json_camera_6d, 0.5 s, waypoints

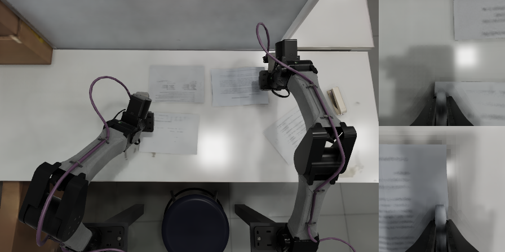R 288 -159 897, -2 -3 100, 100 -3 2, 8. L -170 -33 878, 0 -23 97, 100 6 1, 8. Camera 871, 0 -19 -98
{"right": {"position": [0.288, -0.159, 0.897], "rotation": [-0.030, -0.999, -0.036, 0.999, -0.031, 0.022], "gripper": 0.008}, "left": {"position": [-0.170, -0.033, 0.878], "rotation": [0.056, -0.971, -0.231, 0.998, 0.055, 0.011], "gripper": 0.008}}

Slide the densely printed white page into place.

{"right": {"position": [0.290, -0.171, 0.898], "rotation": [-0.010, -0.998, -0.069, 1.000, -0.010, 0.001], "gripper": 0.000}, "left": {"position": [-0.152, -0.042, 0.876], "rotation": [0.004, -0.964, -0.264, 1.000, 0.002, 0.007], "gripper": 0.000}}
